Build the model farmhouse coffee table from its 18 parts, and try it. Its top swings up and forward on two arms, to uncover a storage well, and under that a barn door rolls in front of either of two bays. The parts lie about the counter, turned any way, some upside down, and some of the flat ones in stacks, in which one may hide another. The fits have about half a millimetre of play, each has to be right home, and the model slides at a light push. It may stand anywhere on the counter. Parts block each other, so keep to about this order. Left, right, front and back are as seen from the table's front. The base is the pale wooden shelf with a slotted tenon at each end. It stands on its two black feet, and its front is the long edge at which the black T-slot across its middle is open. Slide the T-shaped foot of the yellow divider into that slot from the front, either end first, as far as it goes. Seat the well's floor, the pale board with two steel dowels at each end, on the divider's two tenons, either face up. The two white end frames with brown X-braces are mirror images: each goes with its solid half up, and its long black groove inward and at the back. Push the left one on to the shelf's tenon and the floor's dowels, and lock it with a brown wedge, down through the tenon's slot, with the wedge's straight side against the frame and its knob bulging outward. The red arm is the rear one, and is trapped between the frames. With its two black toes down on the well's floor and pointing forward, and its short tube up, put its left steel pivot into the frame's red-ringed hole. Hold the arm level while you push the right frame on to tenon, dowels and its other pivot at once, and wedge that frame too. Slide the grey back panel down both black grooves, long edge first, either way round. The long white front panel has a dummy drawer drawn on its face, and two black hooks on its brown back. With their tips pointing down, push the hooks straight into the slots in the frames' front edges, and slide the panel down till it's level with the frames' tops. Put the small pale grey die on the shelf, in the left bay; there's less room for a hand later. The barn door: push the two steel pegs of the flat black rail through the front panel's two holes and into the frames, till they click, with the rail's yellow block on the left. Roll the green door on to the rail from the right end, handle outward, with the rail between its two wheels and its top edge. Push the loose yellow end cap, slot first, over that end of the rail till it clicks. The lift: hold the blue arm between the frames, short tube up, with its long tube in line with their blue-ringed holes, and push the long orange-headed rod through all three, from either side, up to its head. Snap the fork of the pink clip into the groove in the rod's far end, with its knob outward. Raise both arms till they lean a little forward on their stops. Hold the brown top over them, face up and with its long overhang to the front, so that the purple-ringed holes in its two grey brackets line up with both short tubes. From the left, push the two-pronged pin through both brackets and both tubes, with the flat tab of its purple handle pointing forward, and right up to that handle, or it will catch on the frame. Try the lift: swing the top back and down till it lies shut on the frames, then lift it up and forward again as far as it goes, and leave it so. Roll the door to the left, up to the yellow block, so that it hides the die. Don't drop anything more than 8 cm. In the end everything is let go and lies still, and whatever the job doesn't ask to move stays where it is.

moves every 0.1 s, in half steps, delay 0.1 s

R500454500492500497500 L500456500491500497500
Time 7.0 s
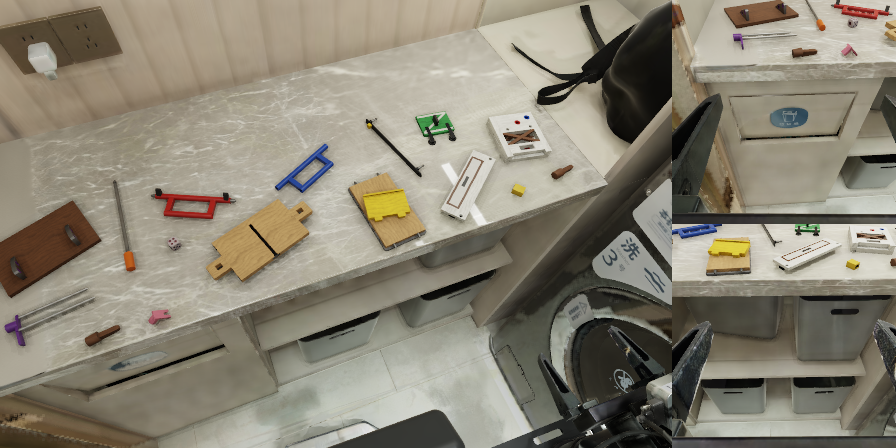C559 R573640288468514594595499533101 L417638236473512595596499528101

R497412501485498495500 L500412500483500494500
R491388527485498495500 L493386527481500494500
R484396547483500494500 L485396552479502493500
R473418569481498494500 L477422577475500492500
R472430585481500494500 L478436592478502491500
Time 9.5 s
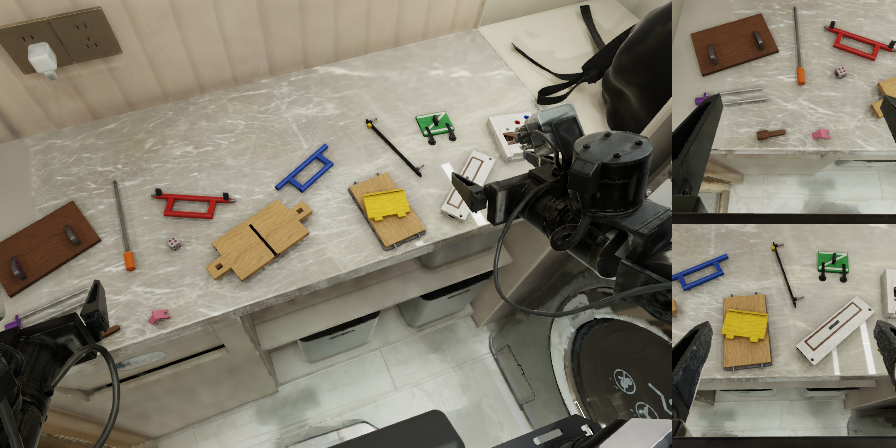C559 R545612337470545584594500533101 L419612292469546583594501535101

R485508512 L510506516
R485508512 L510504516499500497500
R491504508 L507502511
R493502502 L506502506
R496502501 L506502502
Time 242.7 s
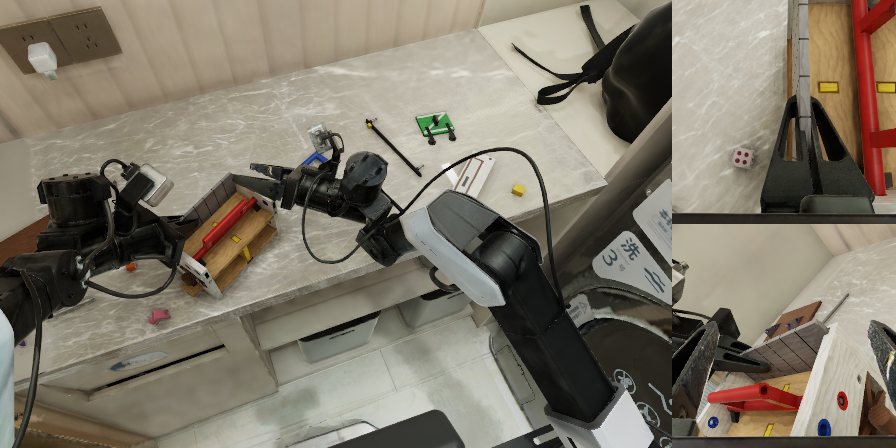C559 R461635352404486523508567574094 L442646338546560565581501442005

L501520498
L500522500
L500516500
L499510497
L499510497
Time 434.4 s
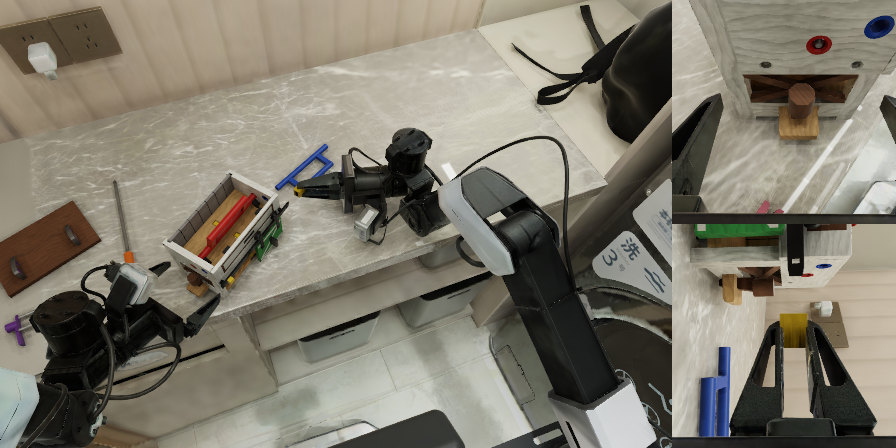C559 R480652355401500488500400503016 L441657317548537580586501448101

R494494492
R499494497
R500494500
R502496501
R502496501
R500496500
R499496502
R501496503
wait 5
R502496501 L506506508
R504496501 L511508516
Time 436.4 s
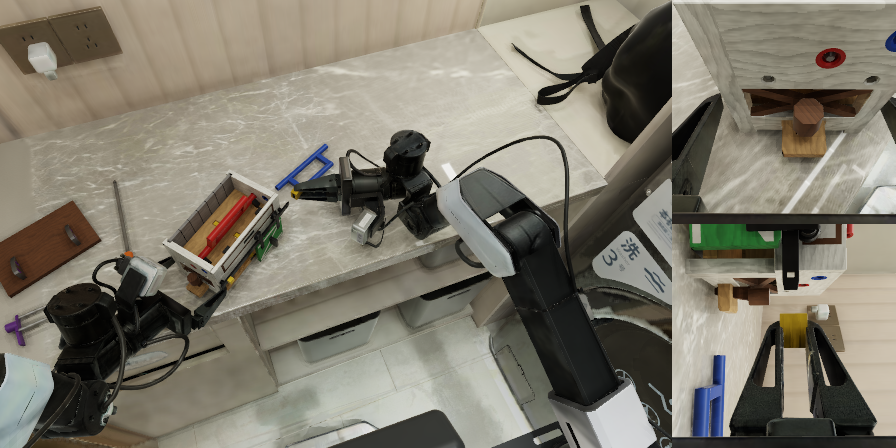C559 R480651354401500488500400501016 L443659321547538580586501449101

L513506513
L510506509
L508504503
L504502499
L504502499498502499460
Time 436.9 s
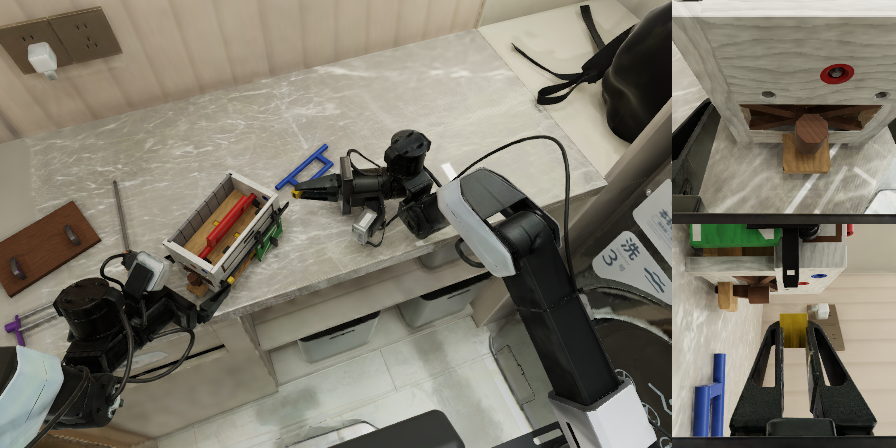C559 R480651354401500489500400501016 L444660323547537580586501449101

L504502499498502499460
L502500501500500500460
L502500501500500500460
L502500501500500500460
L502502501
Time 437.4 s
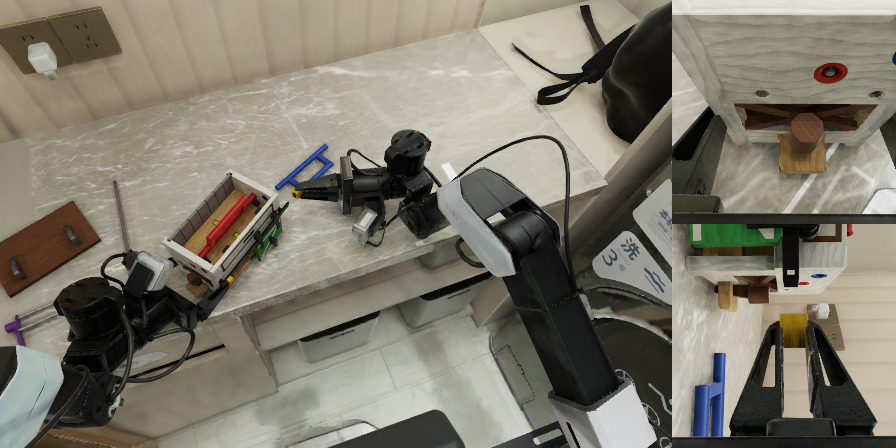C559 R480651355401500489500400501016 L444660323547537580586501449090

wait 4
R497500495
R493500489
R491500489
R490498486
R489498484
R492498487
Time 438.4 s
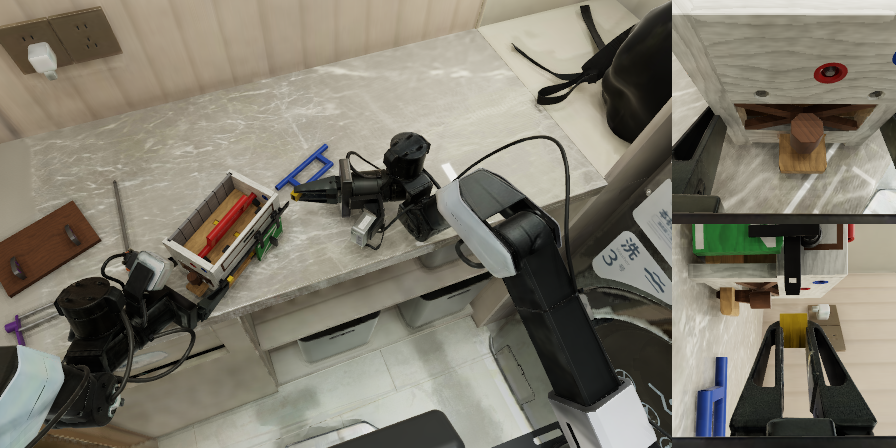C559 R479651353401500489500400501016 L444660323547537580586501449090

R494498492
R497498495
R497498497
R497498497
R497500497
R497500497
R497498497
R497498497
R497498497
R497498497
R497500497
R497498497
R497498497
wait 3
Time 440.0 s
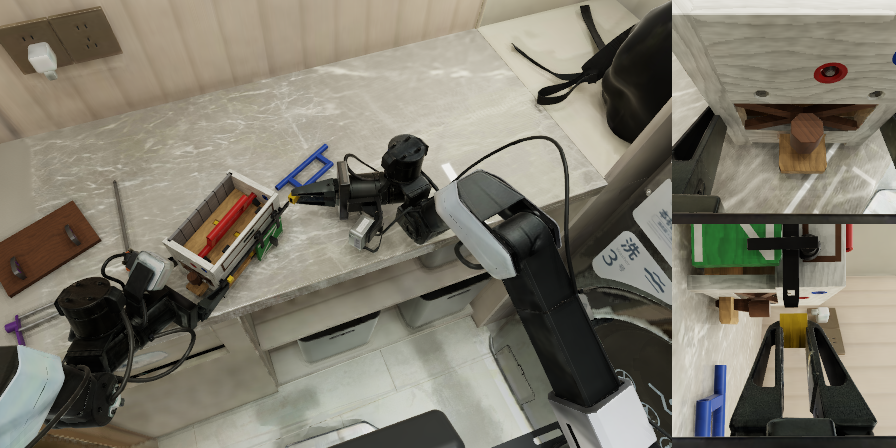C559 R479651352401500488500400501016 L444660323547537580586501449090

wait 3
R497500495
R494502492
R493502489
R494502487
R496500492
R497500495
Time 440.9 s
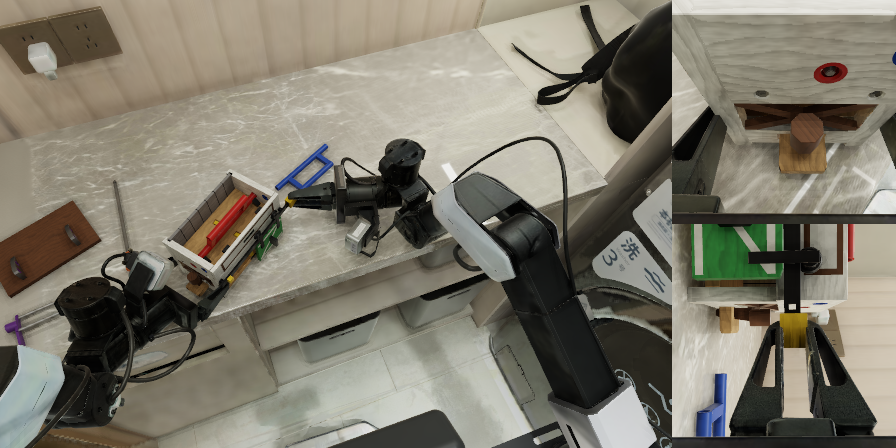C559 R477651350401500489500400501016 L444660323547537580586501449090

hold
hold
R497500495502498501490
R495500490
R494500487
R494500485
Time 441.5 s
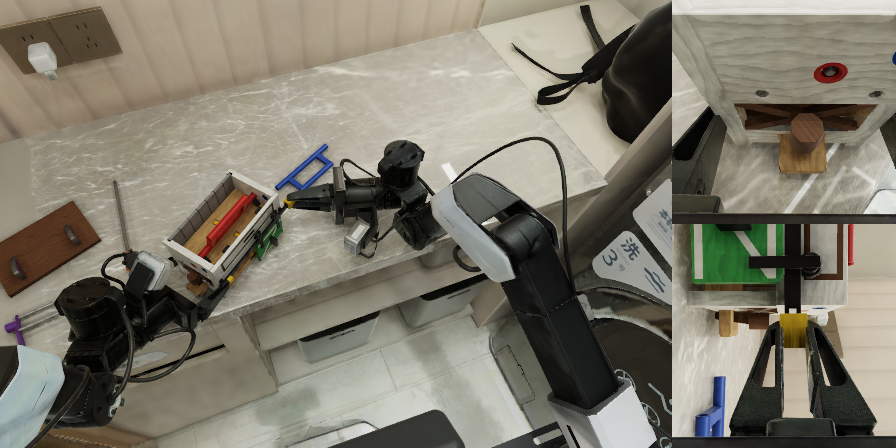C559 R477651349401500489500400500016 L444660323547537580586501449090

R493500489
R490500491
R494500494
R494500492
R494500492
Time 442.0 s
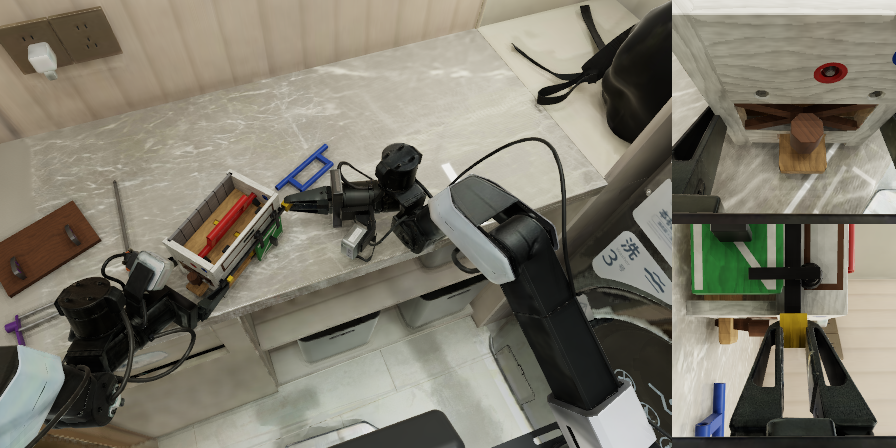C559 R476651348401500490500400500016 L444660323547537580586501449090

R496500492
R496500492
R494500492
R494500492
R494500492
R494500492
R494500492
R496500492
R496500492
R496500492
R500500500498500499514 L501500498500500500514
R504498508498502499511 L501500498500500500512
R506498508498504499507 L500500500500500500510
R510500516 L496494501
R510502516 L493490502
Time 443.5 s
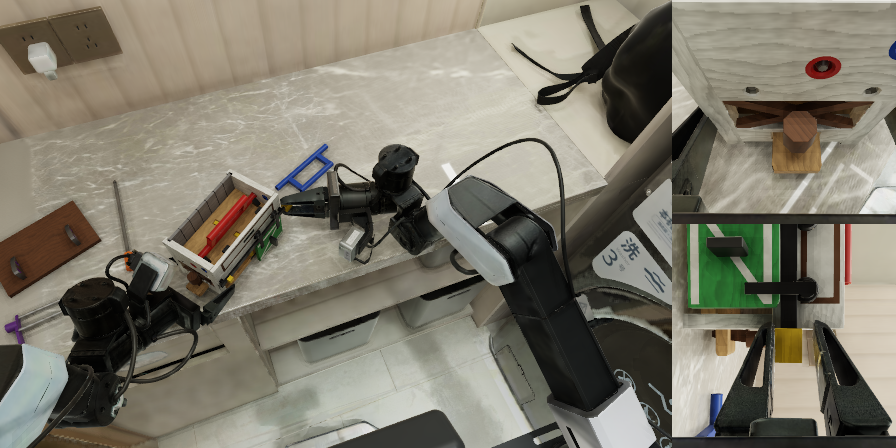C559 R475651346401499488501400500025 L445661323548538579585500448101

R510502516 L493490502
R536504518 L480478483504498501500
R563502521500502500500 L466464462506498502500
R561502526491508497500 L464448450506498500500
R541502528480516496500 L468438450507498498500
R527502520480516496500 L473440453507498498500
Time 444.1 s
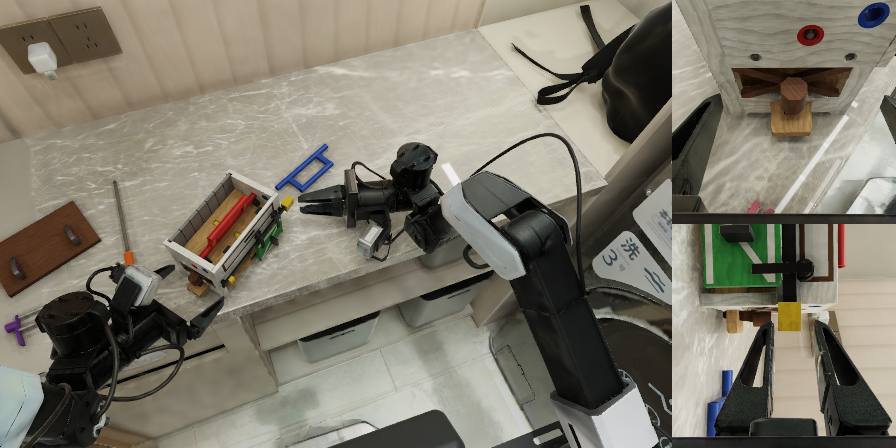C559 R483651348400500490499400506025 L442656314549538578585499447101

R522504518480516496540 L481436456507496498460
R521504520477516494540 L492430455507496498460
R521502520477516494540 L496424454509498497473
R520502521477516494540 L513426466509498497493
R518504521475516494530 L530428480509498497500
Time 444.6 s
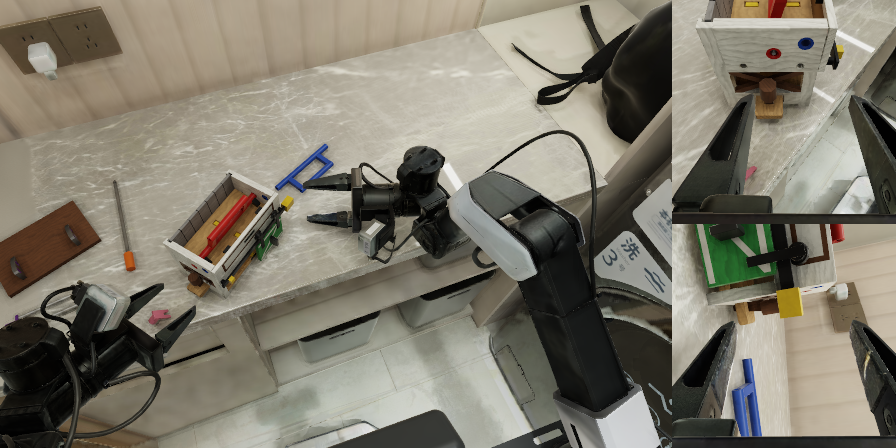C559 R485651349400503499497403525088 L441642304549535580586499449060

R518506523475516494513 L545428485512500496500
R517508518484512497500 L526448492509500497500
R515508518484512497500 L534462505509500497500
R515508520478514495500 L549466516508498496500
R513508519475516494500 L567464520508502496500
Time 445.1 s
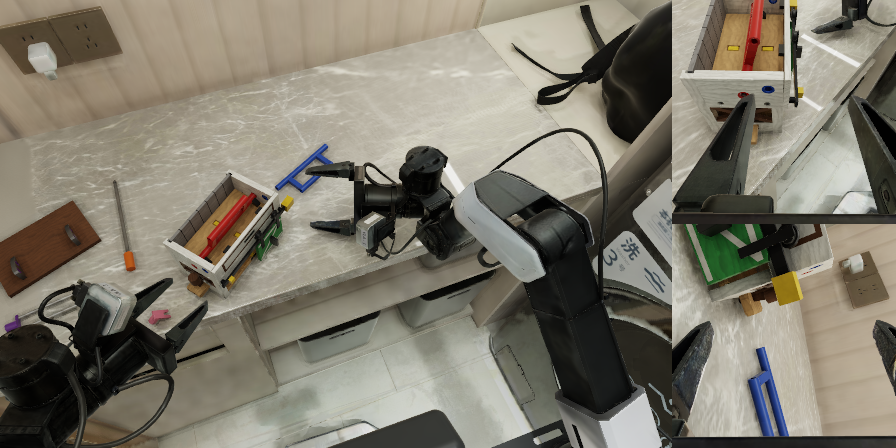C559 R486652351400507507497409542100 L452633303549530582586498449060

R512508521474516496500 L567470528508502496500
R511506523476516496500 L567480535508502494500
R511508523477516494500 L566486536508502494500
R511504518486512498500 L539490523
R510502520486512498500 L536492526
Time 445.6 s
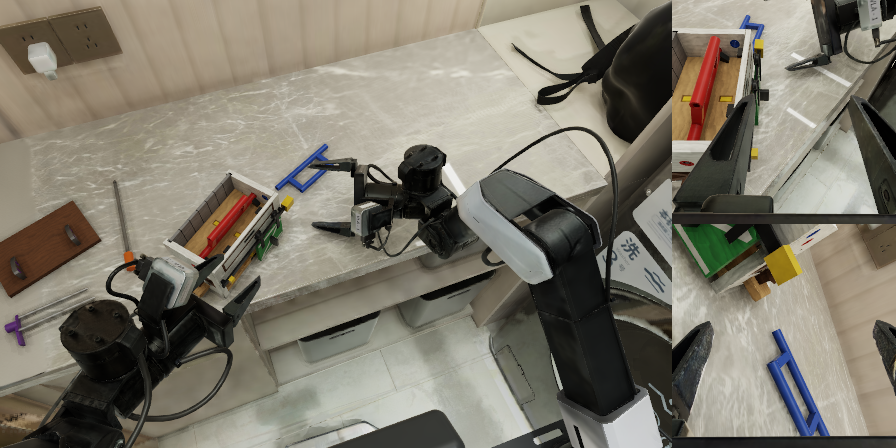C559 R486653354402512515499419558100 L468630310552525582585498447060

R510506522480516498500 L544496540505498497500
R509504524478516497500 L558496547506500496500
R509502518488510498500 L535500528
R510502522486512498500 L532500532506500496500
R508506526480518498500 L536504544506498496500
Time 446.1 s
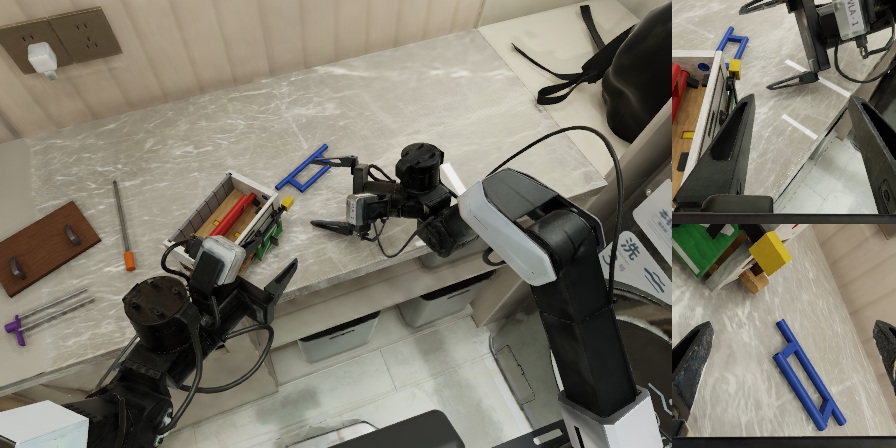C559 R486654356404516521503429570100 L477632318552523582585497448060

R508504526477518499500 L548508552508500496500
R509502518487512500500 L529508533
R510504520488512498500 L527510534504498495500
R508506526482516498500 L529512545506498494500
R508506528478518497500 L541516556508500496500
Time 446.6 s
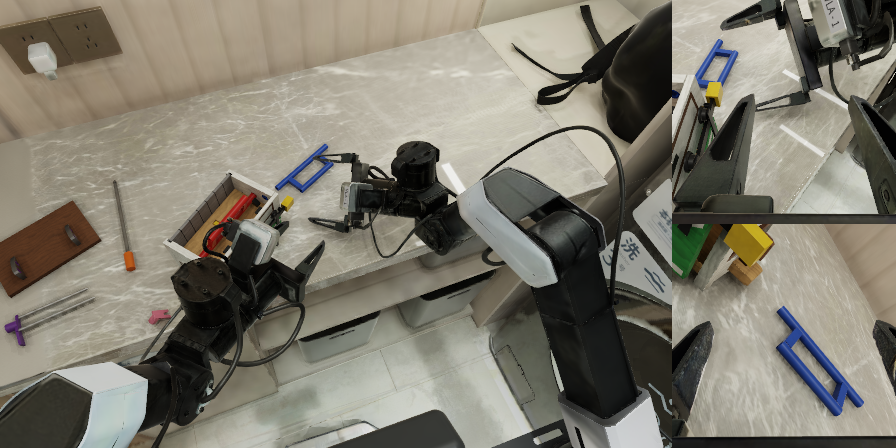C559 R486655359406521528511441580100 L488635328553518583585497447060

R508502520488512498500 L522516535
R508502521485514499500 L520516536503498497500
R508508528477522499500 L523518545506498496500
R506506527480518498500 L523516545506498496500
R506508527477520499500 L509512524
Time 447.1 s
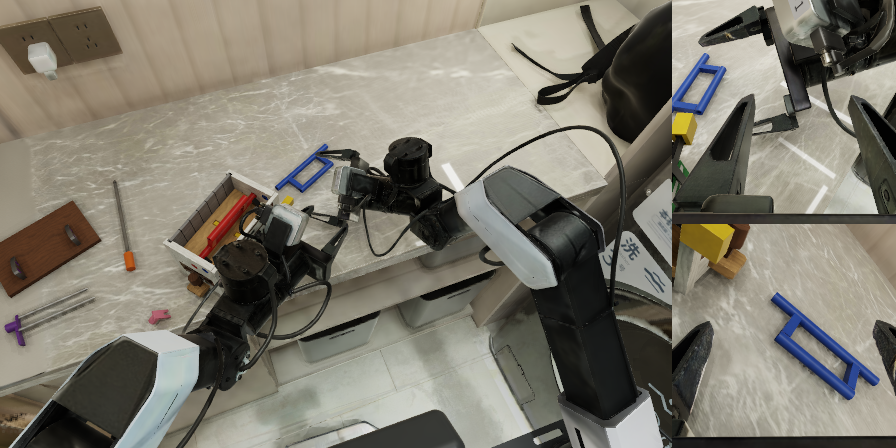C559 R485656362410527535520454587100 L495643338553517583585496447060

R507512536471528499500 L497494509
R505514535469528498500 L492482506
R505510535471528499500 L492480506505498497500
R507512536473530499500 L492480506
R508514534473530499500 L492480506
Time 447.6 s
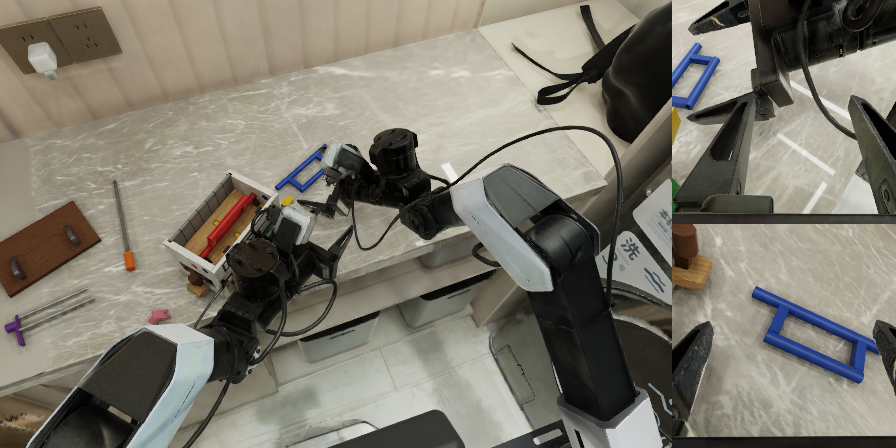C559 R485658369419537546540478589100 L496646338553519583585496447060

R507512523484518499500 L492482506
R508508521485516499500 L492482504
R511510525481522500500 L492482504
R510510527484522499500 L492482504
R510510527484522499500 L492484504
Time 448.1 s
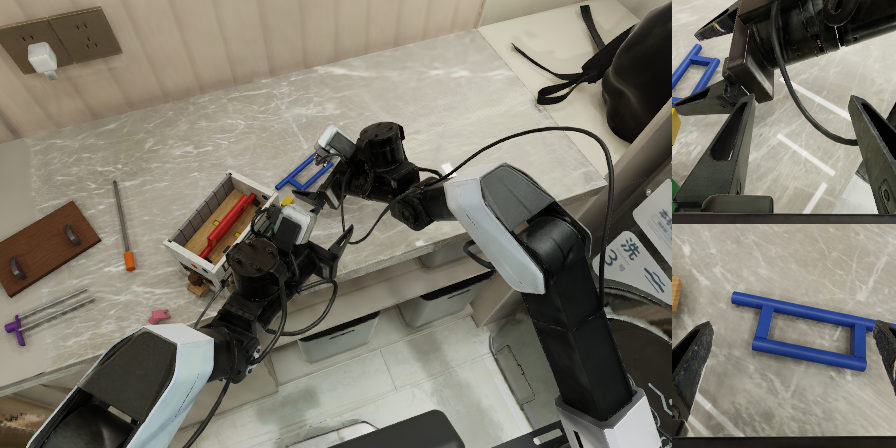C559 R484659372427544551554492584100 L496645338553518583585496447060

R512512527483524501500 L492482504
R513510525483524501500 L492488504
R511510518490516499500 L492490504
R510506514496508499500 L492490504
R513506511 L492490504
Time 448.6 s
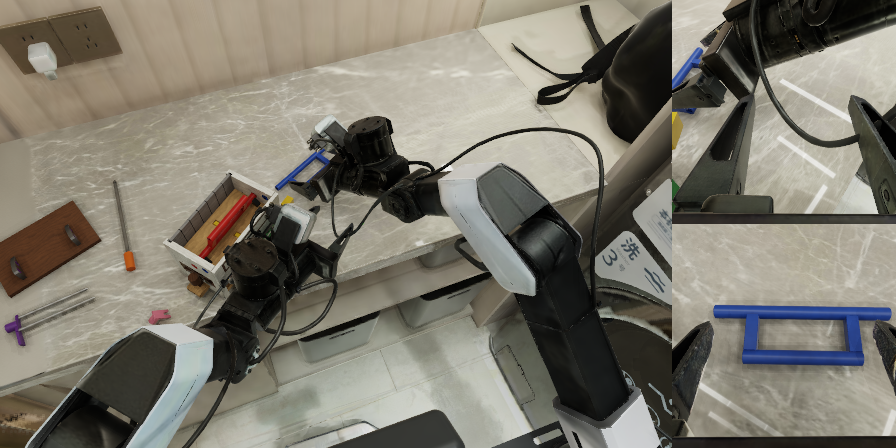C559 R484660375433549555564501577100 L496645338553518583585496447060

R515506511 L492490504
R515506511 L492490504
R515506511 L492490504
R515506511 L495492503
R515506513 L495494503
R511506510 L496498501
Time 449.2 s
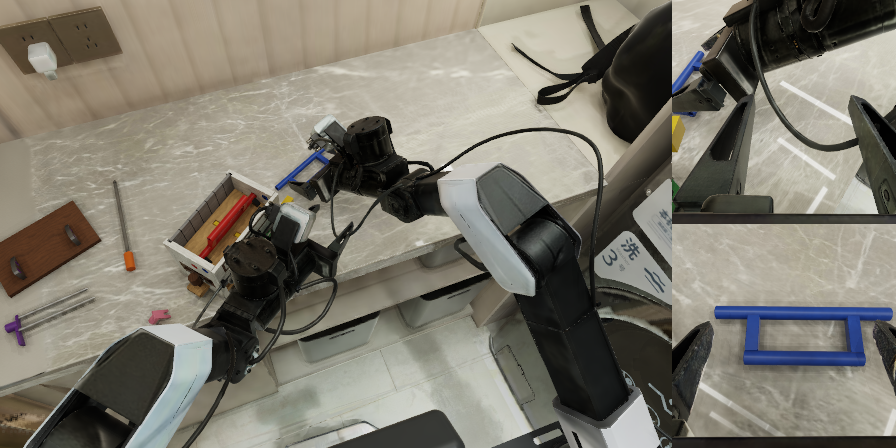C559 R484660375433550555564501577100 L496643338553517583585496447060

R508504507
R508504507
R508502507
R506502506
R506502506
R508502507
R506504506
R508504507
R508504507
R506502506
R506502506
R502516513
R498528520
R496536524501502498500
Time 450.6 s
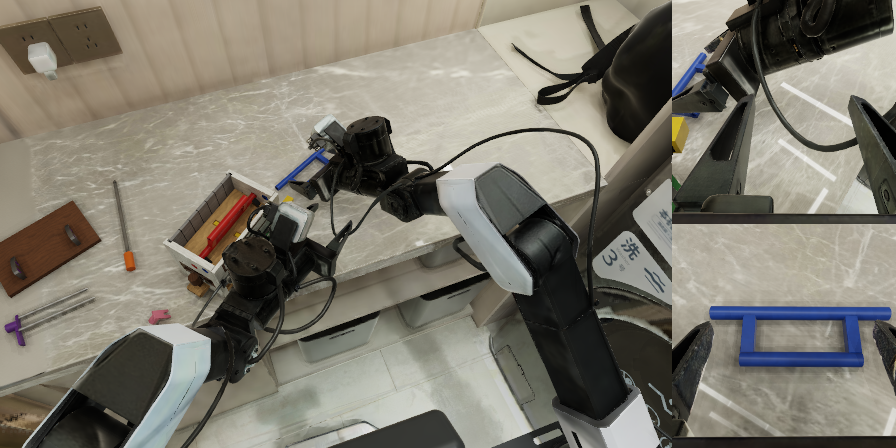C559 R483662376433550556565501576100 L495643339553516584585496447060

R499534523
R503524522502504501500
R508518521
R509508518
R508502513
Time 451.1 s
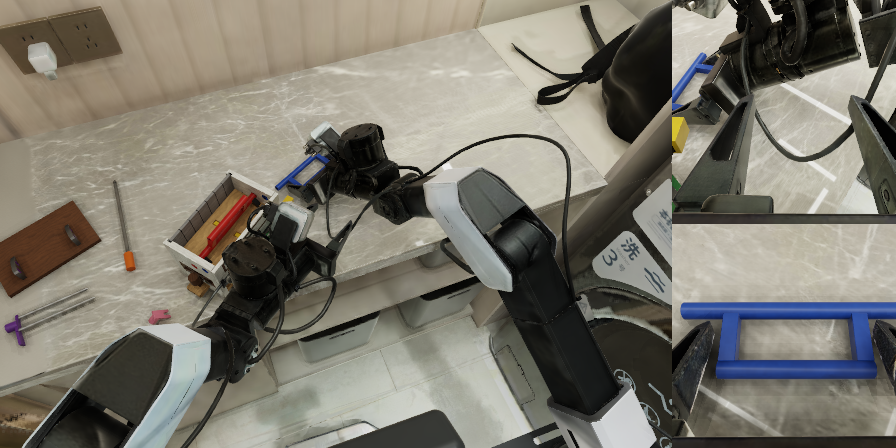C559 R482668379434550556565501576100 L495643339553516584585496447060

R508502509500504500460
R506502506500504500460
R506502506501502498460
R506500506501502498460
R506500506500502500460
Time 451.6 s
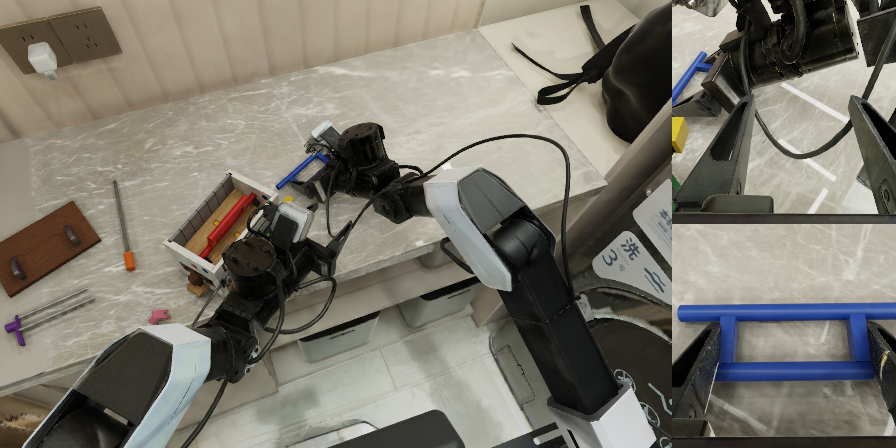C559 R483668380435550557566501575087 L495643339553516584585496447060

R506492506
R506484506
R503468503
R499450502
R501438504
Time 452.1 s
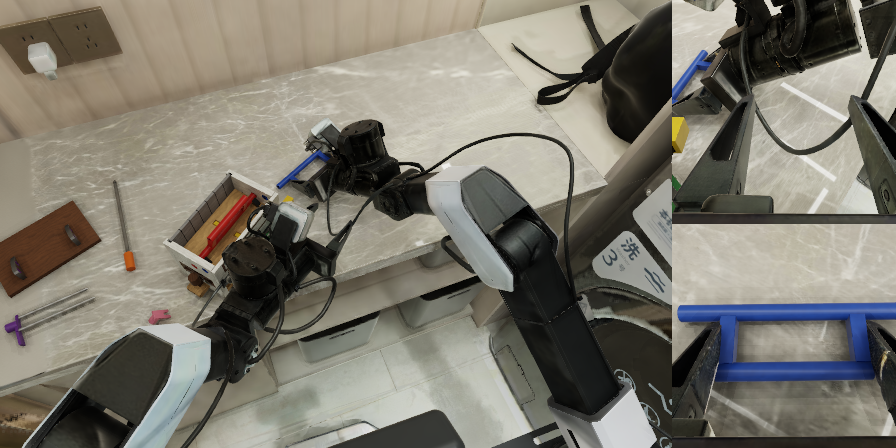C559 R483665379435551556566501575087 L495643339553516584585496447060

R500440506
R503464505
R503484505
R503498503
R503500503
